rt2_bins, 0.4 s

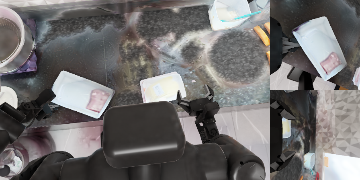R 259 -236 189, 96 11 -26, 12 -99 -1, 107. L 250 383 22, 19 -32 -93, -84 -54 1, 0. Camera 100 11 1014, 19 -2 -98, -10 -99 0

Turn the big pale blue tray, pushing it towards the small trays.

0 128 128 128 128 128 128 0 162 113 126 126 128 139 255
